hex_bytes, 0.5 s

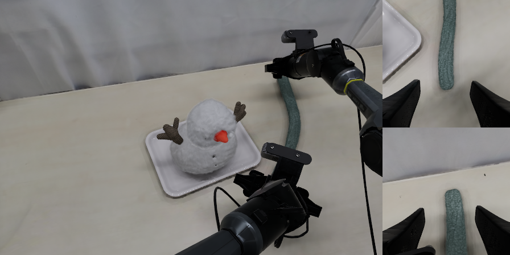R 277 599 625, -5 75 66, 100 1 7, 64. L 178 586 246, 24 85 47, 90 -2 -43, 65. Camera 668, 0 82 57, 100 0 0

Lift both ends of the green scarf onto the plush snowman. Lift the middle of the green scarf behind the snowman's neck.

7F780281C80980B8005CD7EE80381B8077FD8025CE
